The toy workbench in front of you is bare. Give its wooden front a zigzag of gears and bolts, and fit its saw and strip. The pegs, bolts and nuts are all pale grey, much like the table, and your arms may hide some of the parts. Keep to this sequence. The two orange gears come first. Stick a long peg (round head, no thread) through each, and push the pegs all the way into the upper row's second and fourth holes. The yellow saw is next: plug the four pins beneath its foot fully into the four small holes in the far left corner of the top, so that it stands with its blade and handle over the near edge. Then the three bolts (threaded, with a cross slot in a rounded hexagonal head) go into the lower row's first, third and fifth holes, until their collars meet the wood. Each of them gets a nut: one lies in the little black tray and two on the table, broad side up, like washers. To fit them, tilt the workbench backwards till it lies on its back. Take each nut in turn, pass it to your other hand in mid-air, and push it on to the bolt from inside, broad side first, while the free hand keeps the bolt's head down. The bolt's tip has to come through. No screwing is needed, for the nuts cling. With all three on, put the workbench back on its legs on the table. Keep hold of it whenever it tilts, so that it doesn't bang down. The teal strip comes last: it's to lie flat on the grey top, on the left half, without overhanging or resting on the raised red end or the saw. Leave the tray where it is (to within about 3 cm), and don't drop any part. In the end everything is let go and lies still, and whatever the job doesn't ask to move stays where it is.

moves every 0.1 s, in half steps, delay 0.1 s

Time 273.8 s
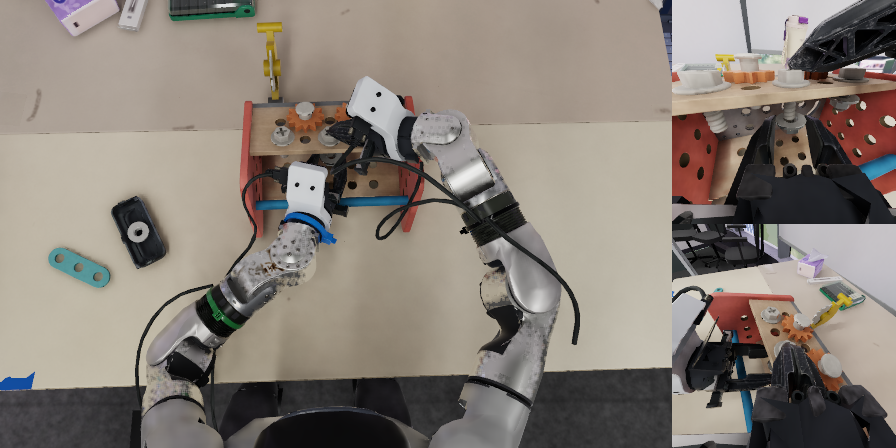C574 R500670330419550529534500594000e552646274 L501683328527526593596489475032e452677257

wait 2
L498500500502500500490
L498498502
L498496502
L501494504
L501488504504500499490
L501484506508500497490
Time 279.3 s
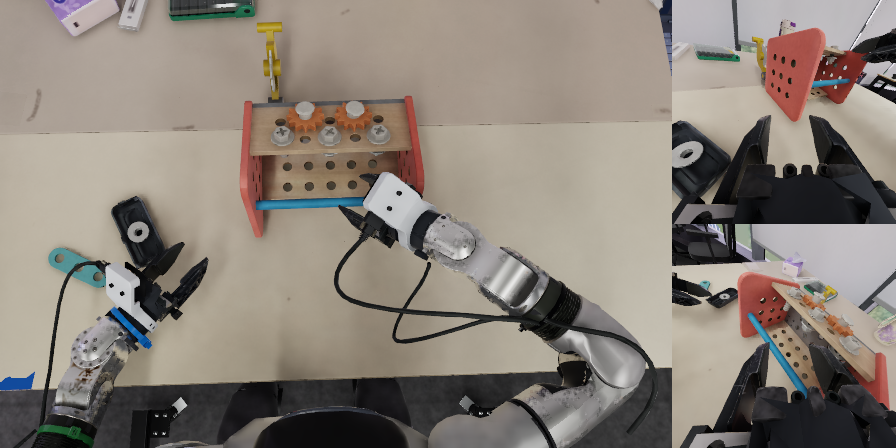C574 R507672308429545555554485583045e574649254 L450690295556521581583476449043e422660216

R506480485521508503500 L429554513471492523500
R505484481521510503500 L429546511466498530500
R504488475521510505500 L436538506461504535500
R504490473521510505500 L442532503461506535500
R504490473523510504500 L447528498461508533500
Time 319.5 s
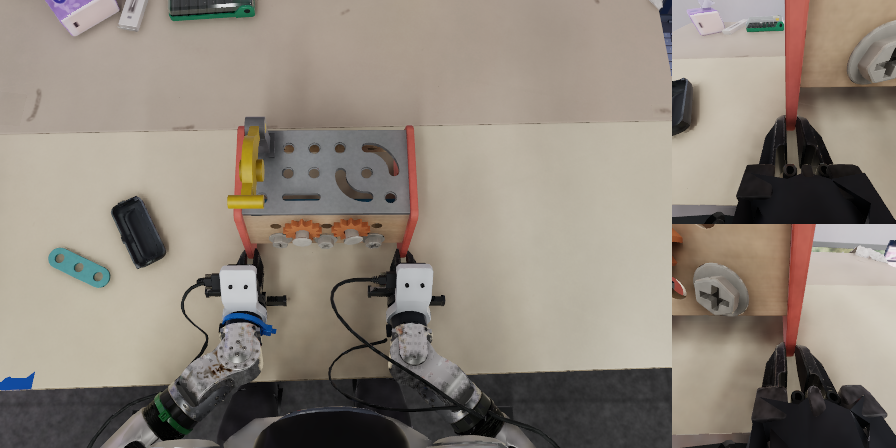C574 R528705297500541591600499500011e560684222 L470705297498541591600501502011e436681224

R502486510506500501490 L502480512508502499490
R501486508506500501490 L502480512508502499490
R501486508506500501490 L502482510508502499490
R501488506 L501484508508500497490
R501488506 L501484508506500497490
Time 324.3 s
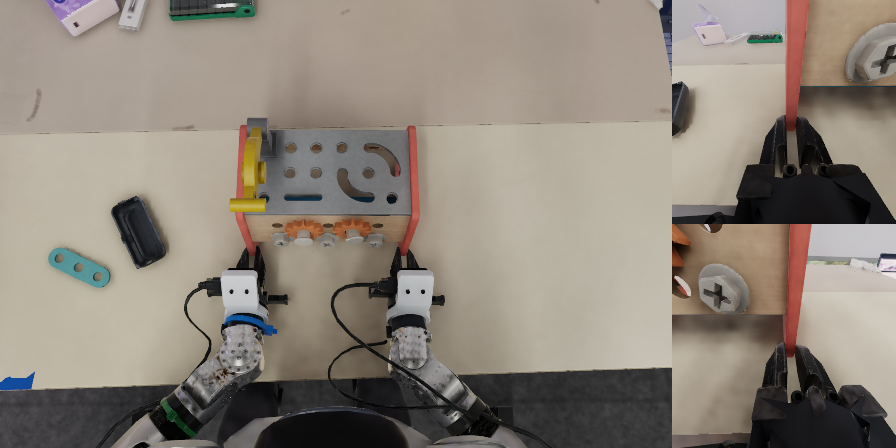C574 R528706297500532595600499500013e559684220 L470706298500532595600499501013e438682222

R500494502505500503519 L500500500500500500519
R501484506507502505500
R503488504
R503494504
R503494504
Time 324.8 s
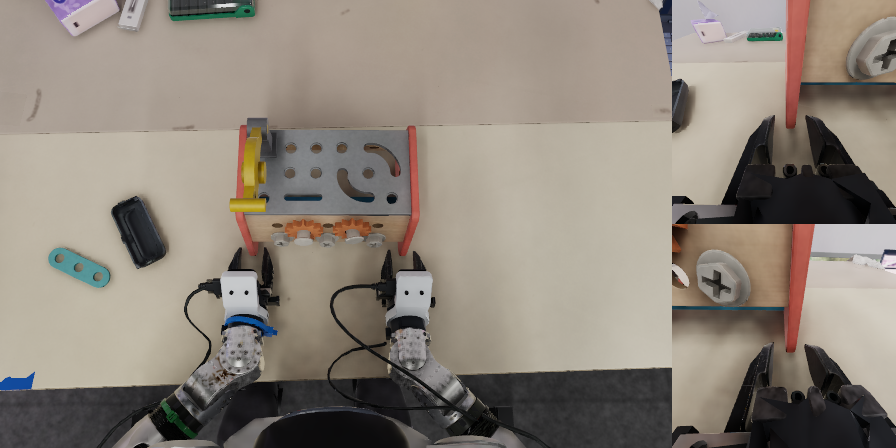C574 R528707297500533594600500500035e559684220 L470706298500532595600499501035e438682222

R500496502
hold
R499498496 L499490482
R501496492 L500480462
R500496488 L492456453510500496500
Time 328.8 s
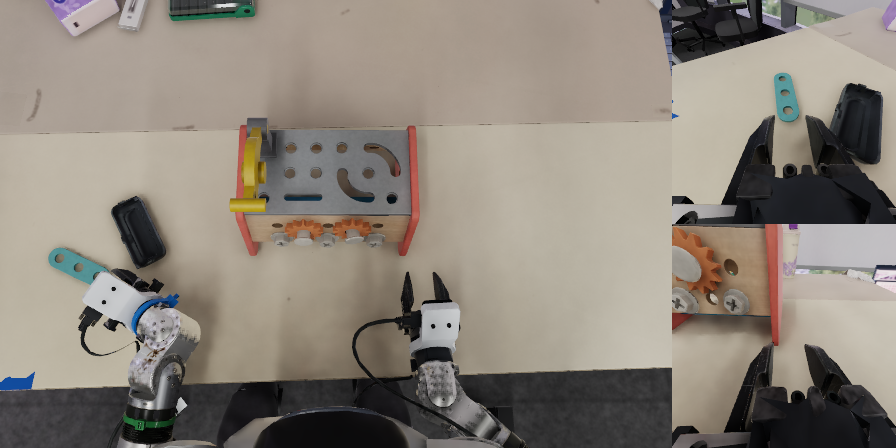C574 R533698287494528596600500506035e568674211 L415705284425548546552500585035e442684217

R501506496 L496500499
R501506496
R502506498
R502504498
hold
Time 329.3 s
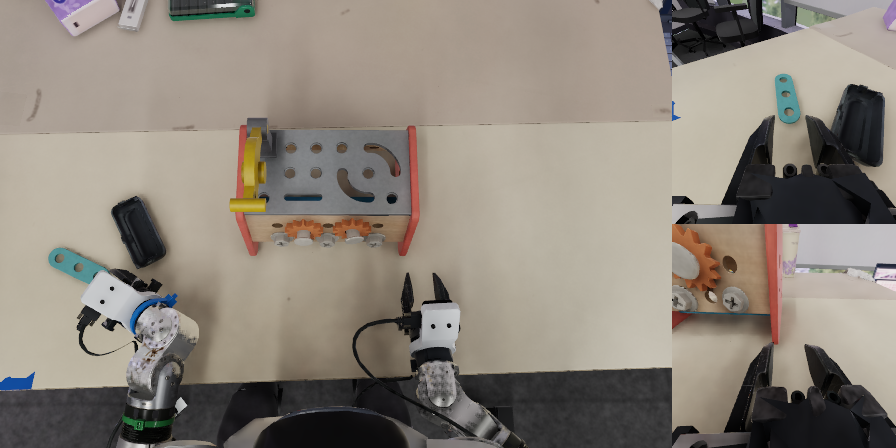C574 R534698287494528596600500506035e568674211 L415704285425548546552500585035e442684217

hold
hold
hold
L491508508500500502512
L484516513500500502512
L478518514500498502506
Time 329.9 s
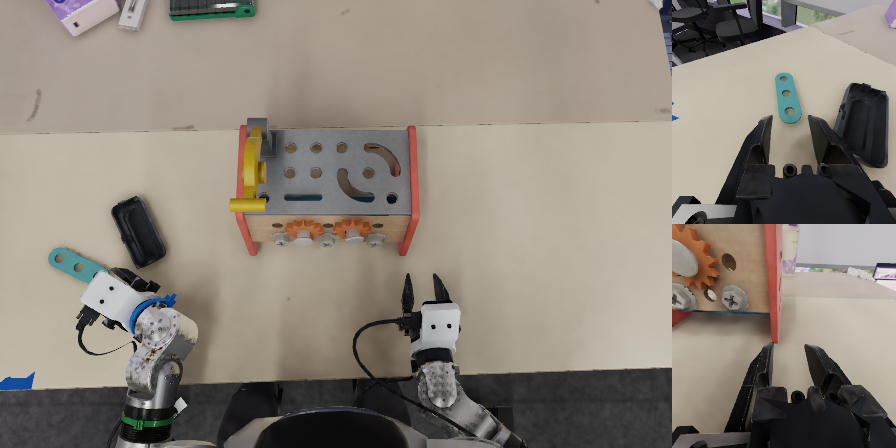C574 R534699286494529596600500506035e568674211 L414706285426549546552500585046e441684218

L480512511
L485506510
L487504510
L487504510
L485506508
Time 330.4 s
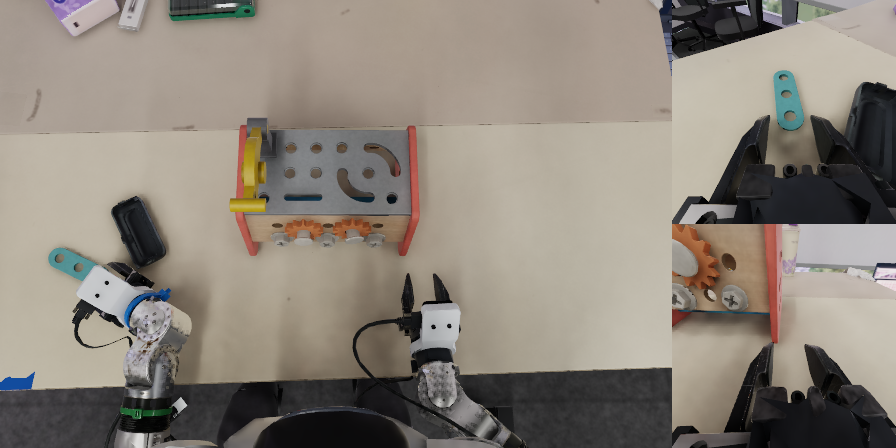C574 R534699286494529596600500506035e568674211 L411709287425549545552501585046e441684220

L487506508
L489502508
L493498507
L497496505
L496496503
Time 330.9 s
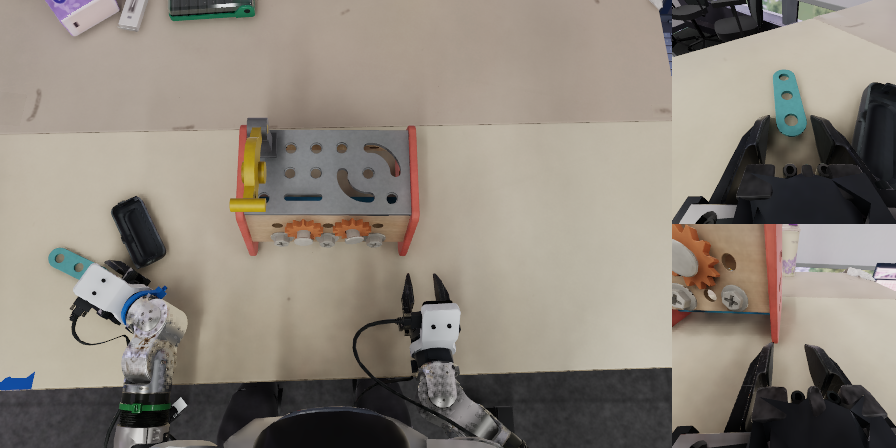C574 R534699286494529596600500506035e568674211 L409711288425549545552500586046e441684220

L498494502
L498494502
L498496502
L498496502
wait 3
L500500502500500500460
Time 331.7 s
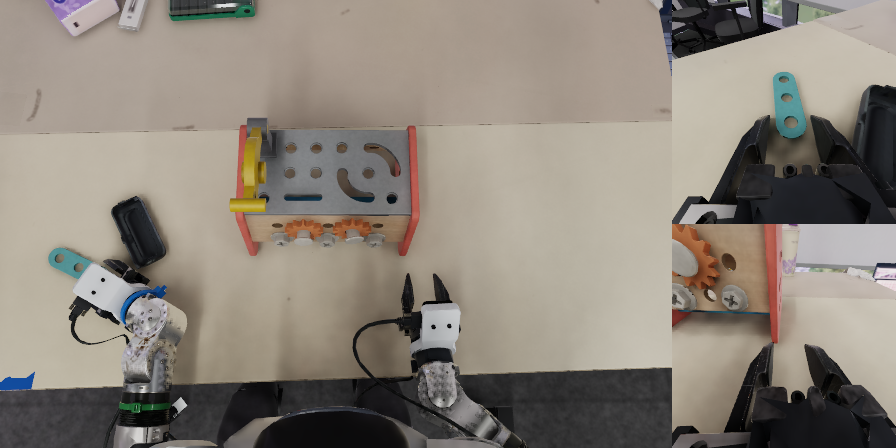C574 R534699286494529596600500506035e568674211 L409710288425548545552501586046e441684221

L500500500500500500460
L500500500500500500466
L500500500500500500466
L500500498500500500466
hold
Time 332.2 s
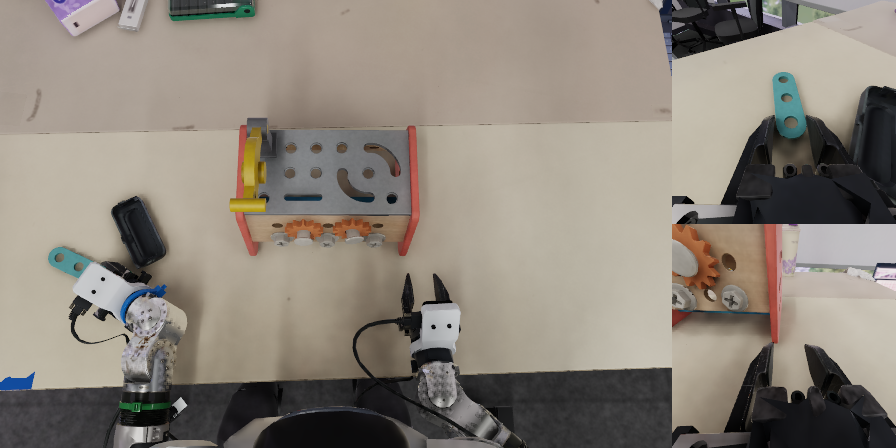C574 R534699286494529596600500506035e568674211 L409710288425548545552501586035e441684221

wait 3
L500490500
L500480502
L502466502
L504458499
L504470501
L506488501
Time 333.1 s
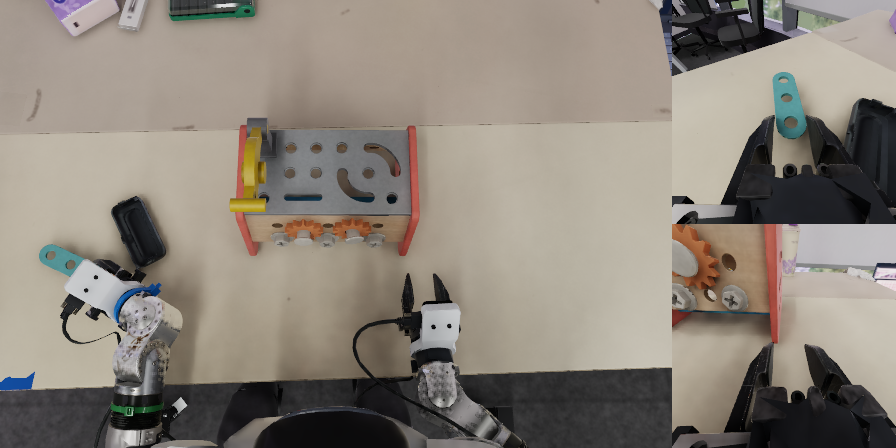C574 R534699286494529596600500506035e568674211 L408703288424547546552501585035e439683221

L504500501
L505500503
L502500502
L502500502
hold
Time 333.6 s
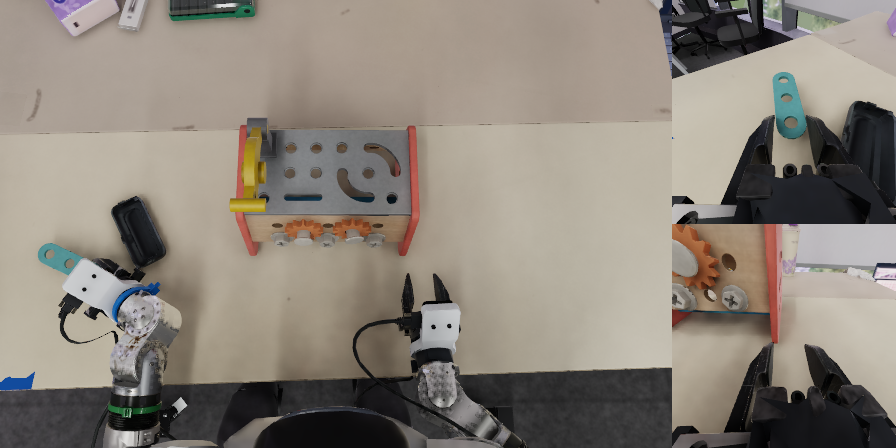C574 R534699286494529596600500506035e568674211 L409703288425548546552501585035e439683221

hold
hold
L511488504502512500490
L519476507504522497490
L530462511503534495490
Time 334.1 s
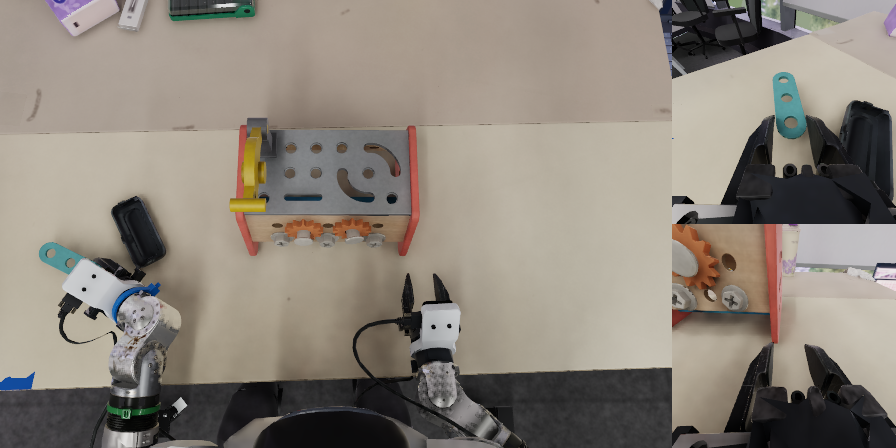C574 R534699286494529596600500506035e568674211 L409702288426547548555500584035e438682220

L537454514505540493490
L541450516505544493490
L543450515507544491490
L543452515507544491490
L543452513505544491490
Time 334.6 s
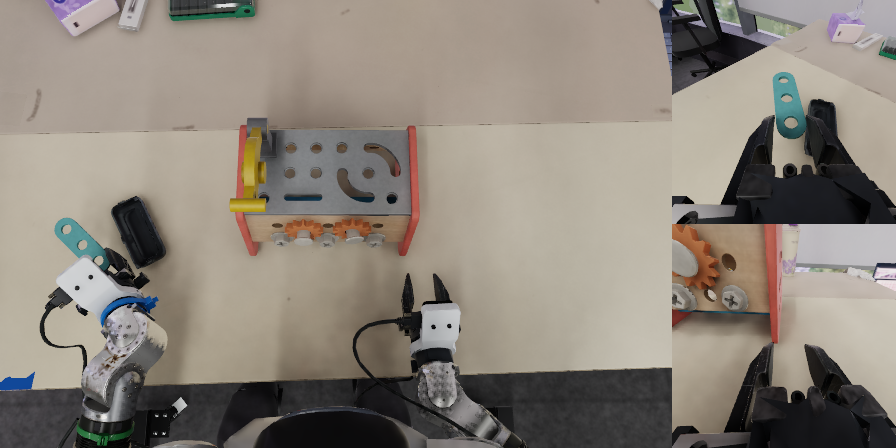C574 R534699286494529596600500506035e568674211 L417692292446548570577495563035e431675216

L542454511505544493490
L542456509505544493490
L544460507505544495490
L542458507505544495490
L543464505506544497490
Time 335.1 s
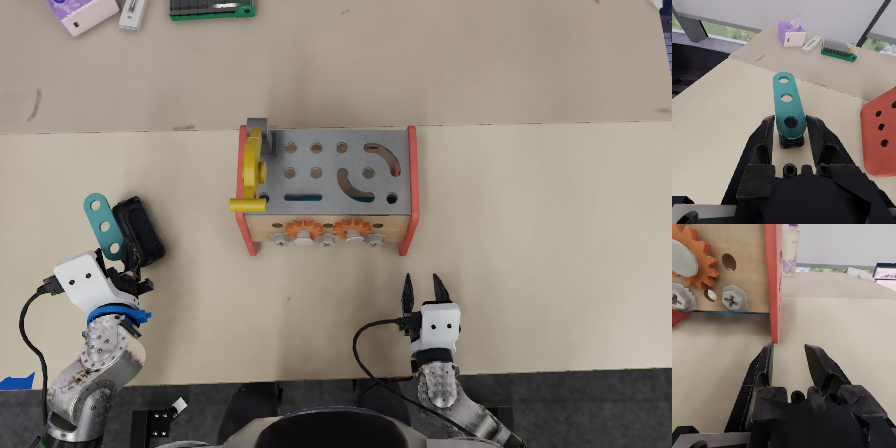C574 R534699286494529596600500506035e568674211 L428681294478546586595489530035e425666213

L543466503504544497490
L545468503504542497490
L545470503504542499490
L545474501504542499490
L540476500504542501490
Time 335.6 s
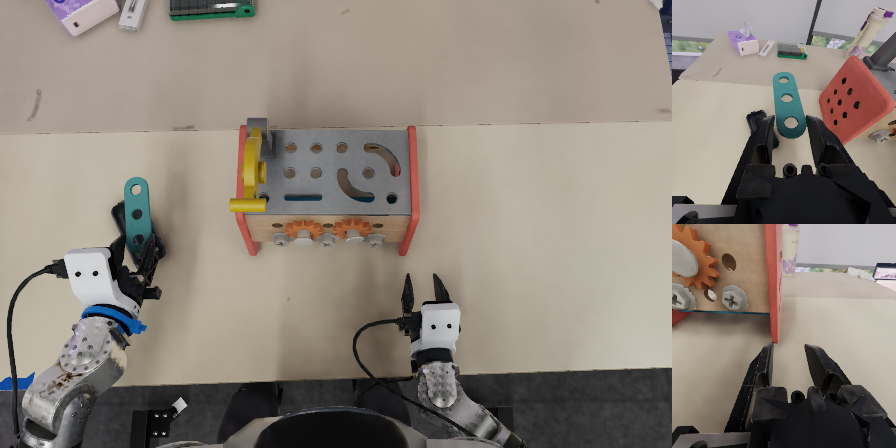C574 R534699286494529596600500506035e568674211 L440674295511543590599487494035e422660213

L536478500503540504490
L536480498503540504490
L536480500505540503490
L535482503505540503490
L533484505503540504490
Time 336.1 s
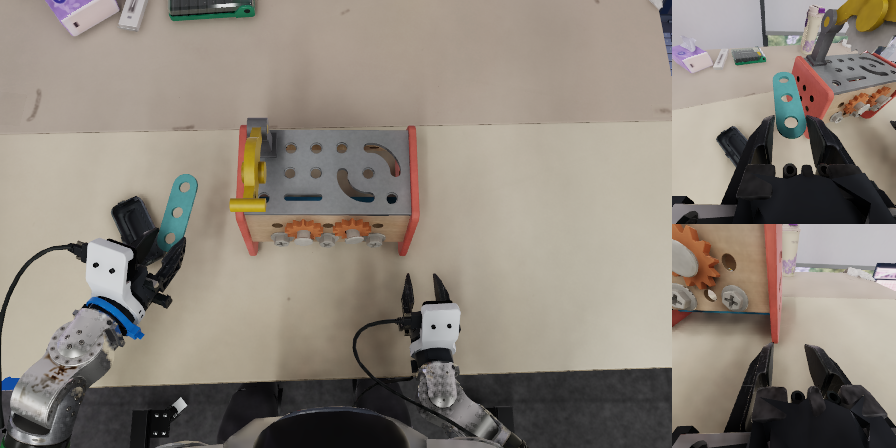C574 R534699286494529596600500506035e568674211 L452669294540540582591491460035e420656216

L532486507503540504490
L526486508503540504490
L522488511503538504490
L517490516501538504490
L515492518501540504490
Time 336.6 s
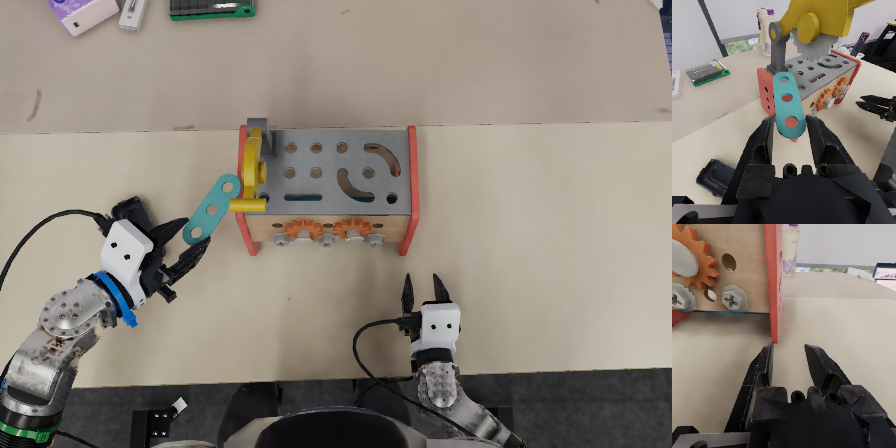C574 R534699286494529596600500506035e568674211 L460665295562540567575495434035e418652223

L504498524499538506490
L494504527497538507490
L487510532495536509490
L483512535495536509490
L488520536493534509490
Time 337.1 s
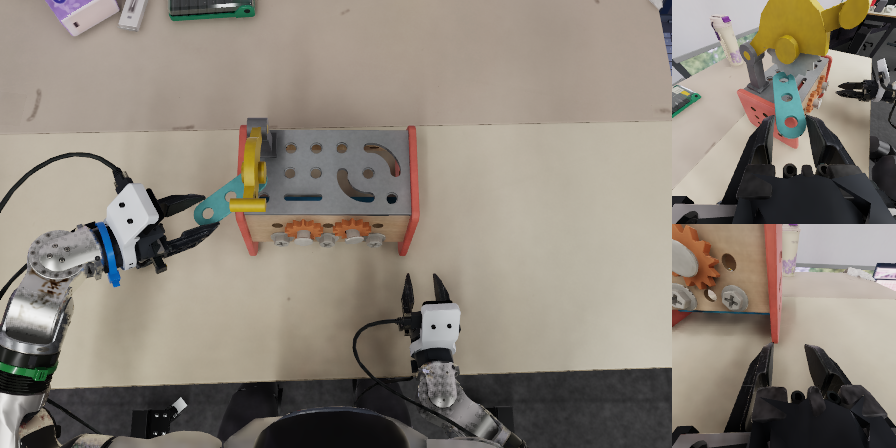C574 R534699286494529596600500506035e568674211 L463662301581542541545500411035e420648238

L496522535493532509490
L518522534495528507490
L531522531495524505490
L528516522496516503490
L521512517498510502490
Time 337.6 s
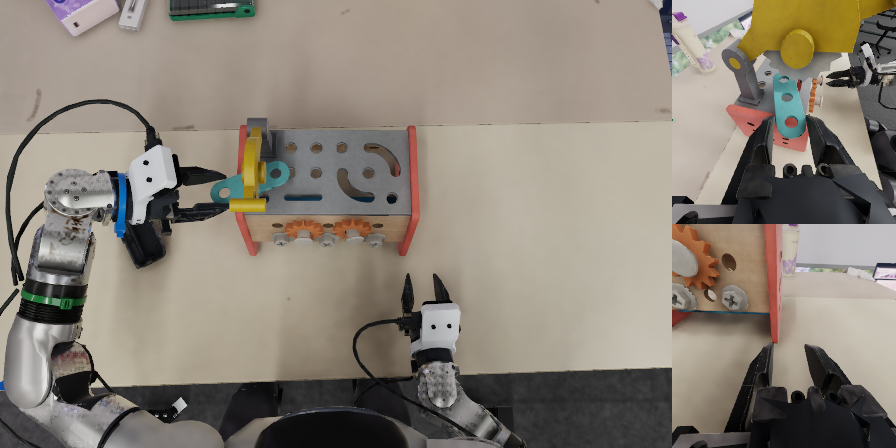C574 R534699286494529596600500506035e568674211 L469666308586546520524499403035e425651252

L523508515500510502490
L529502516502510500490
L523500515502508500490
L514500512
L512498510
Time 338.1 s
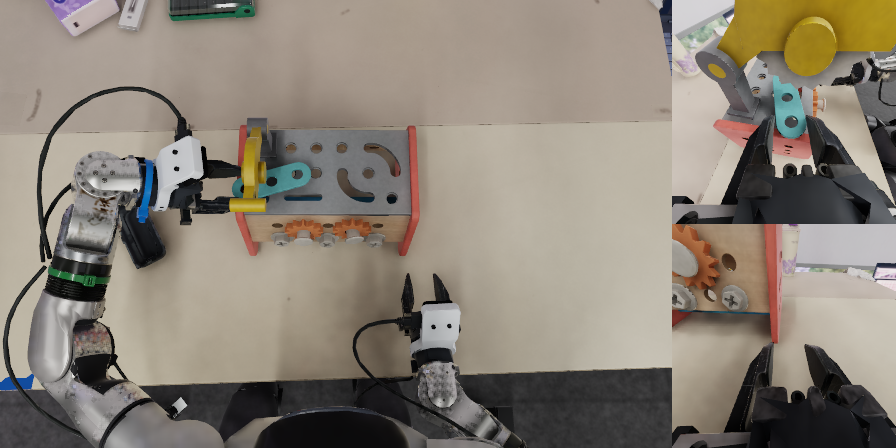C574 R534699286494529596600500506035e568674211 L474668309587547514517498401035e429652257

L512498510502502500490
L514496510502504498490
L514496510
L512498510502504498490e508490511
L509496509e504486510
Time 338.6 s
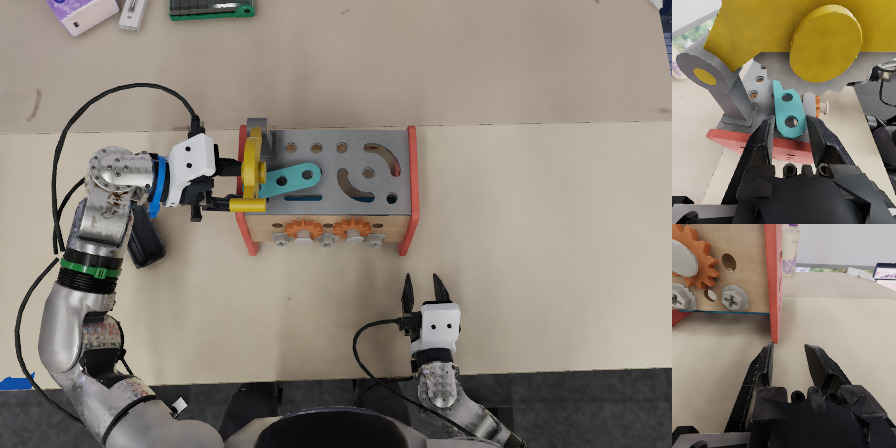C574 R534699286494529596600500506035e568674211 L478670310587548510513498401035e431653260

L505492507
L499490506
L499486508
L497486509
L497486509
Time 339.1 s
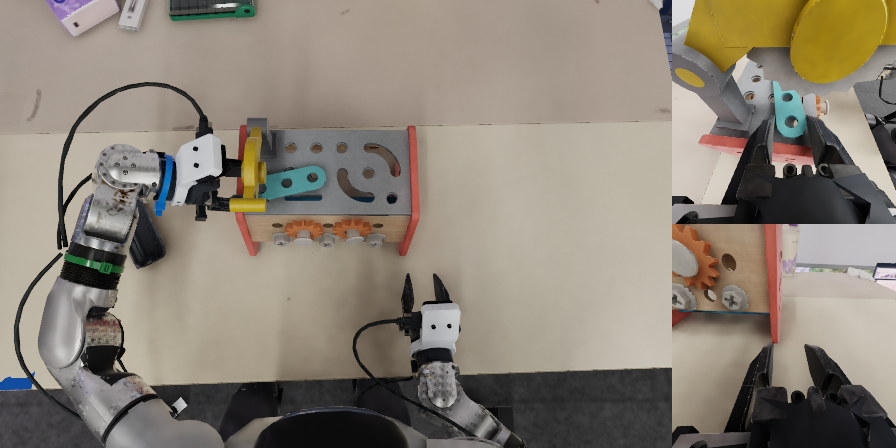C574 R534699286494529596600500506035e568674211 L478670310587548509512497401035e432652260

L499490504
L500492502
L500494502
L500496502
hold
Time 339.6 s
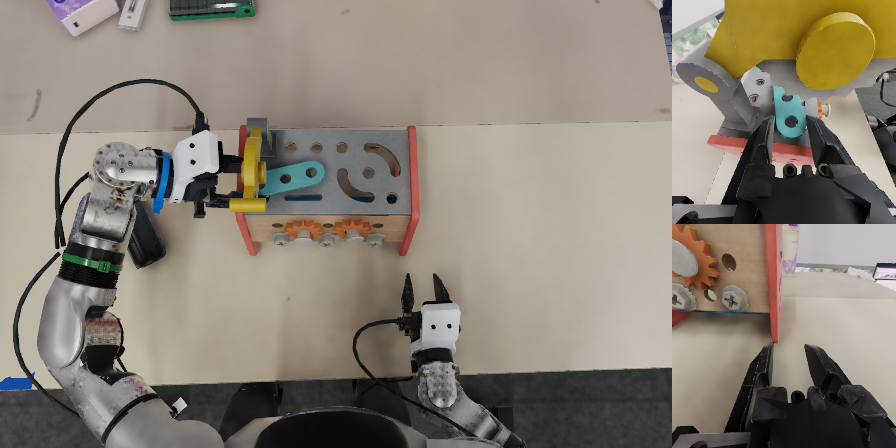C574 R534699286494529596600500506035e568674211 L478669311588547510513498401035e432651261

hold
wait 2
L502506500501500504490
L506510501499500506490
L506512499499500506490
L504514499
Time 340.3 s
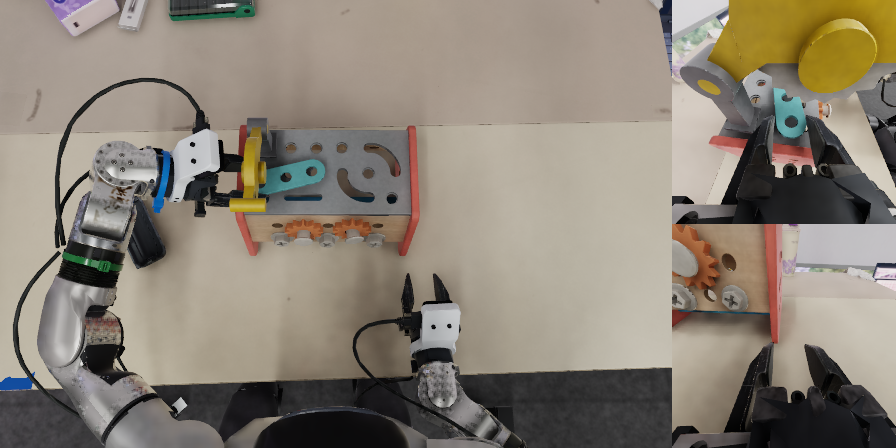C574 R534699286494529596600500506035e568674211 L478669312587548511513498401035e432651261

L504512497
L502510498
L502510498
L502510498
L502508498
L502506498
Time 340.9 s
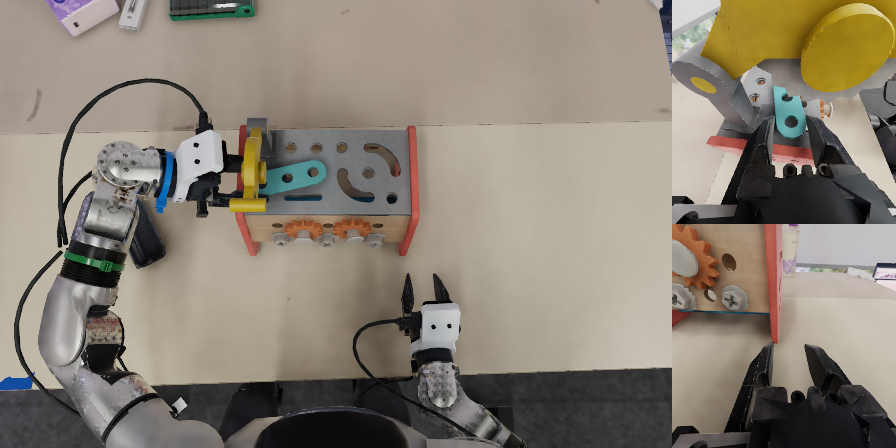C574 R534699286494529596600500506035e568674211 L479670311587548511513498401035e432651261

L502504498
hold
hold
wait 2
L500500500500500500514
L500500500500500500512
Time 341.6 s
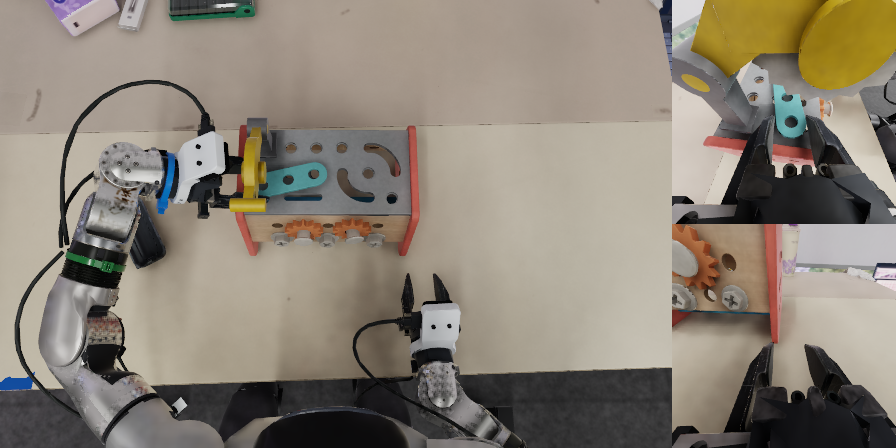C574 R534699286494529596600500506035e568674211 L479670311587549510513498401036e432651261

L500500500500500500509
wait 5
L486494498
L473488498
L446484494500496500500
L426482492502492498500
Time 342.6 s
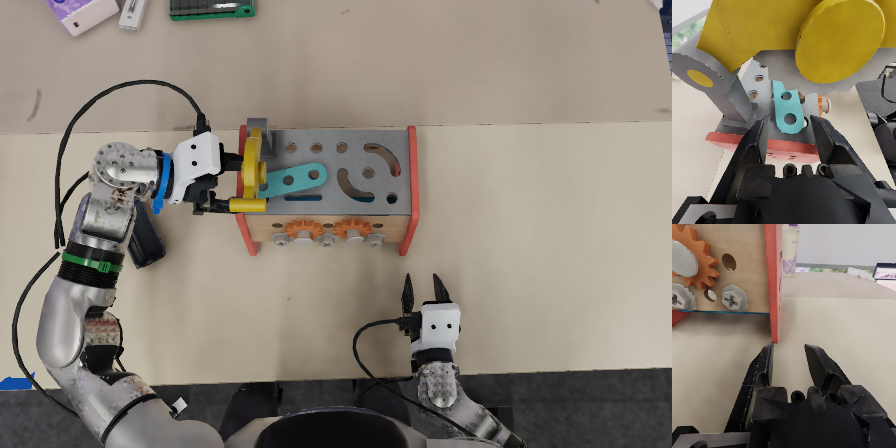C574 R534699286494529596600500506035e568674211 L475670311586549510513498401046e430651259

L436484490502494498500
L445484487503490491500
L447486486505486491500
L449486484504484489500
L464482488507488491500
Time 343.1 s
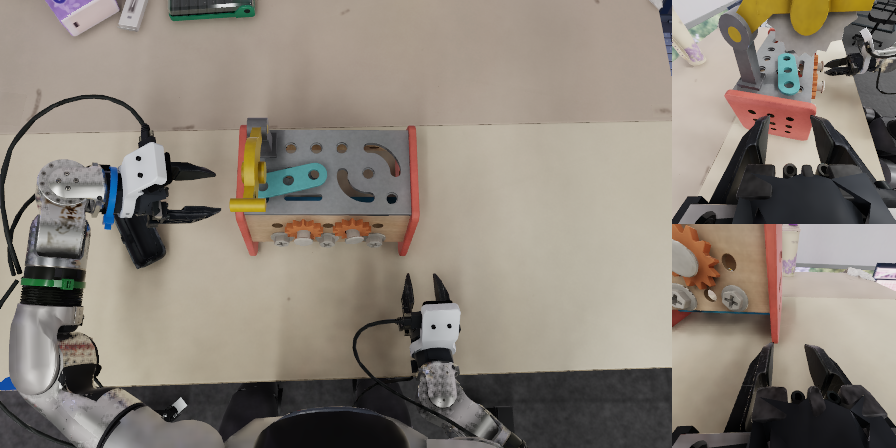C574 R534699286494529596600500506035e568674211 L461669307586547518522498402046e426649253

L479484493505492493500
L481486495505494495500
L481490495505494495500e489484483
L477492494503492495500e489482482
L479492495503492495500
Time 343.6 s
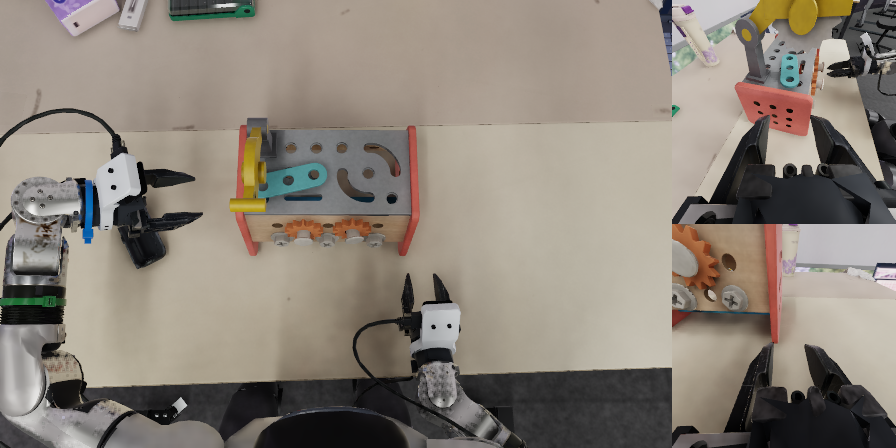C574 R534699286494529596600500506035e568674211 L457668306586545524527500404046e423649249

L483494495501494494500
L481494495501494496500
L481492495503494495500
L484490499503494495500
L488490500
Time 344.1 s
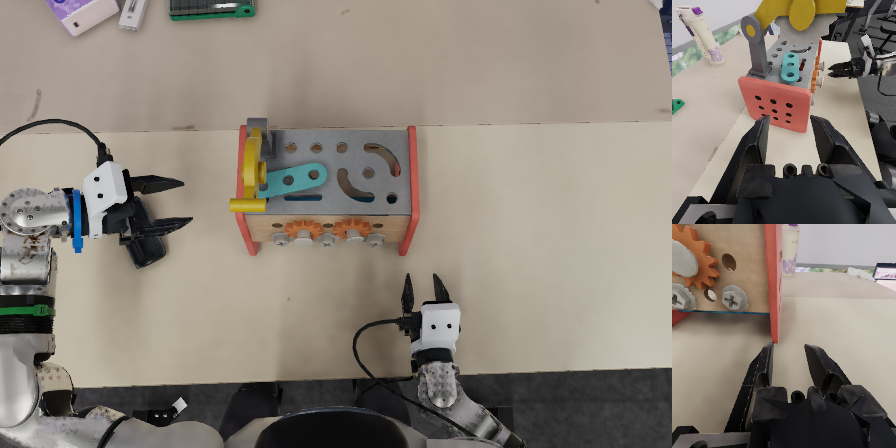C574 R534699286494529596600500506035e568674211 L454668304586543527530499405046e422647246

L492490501
L492494501
L492494501
L492494501
L494496501
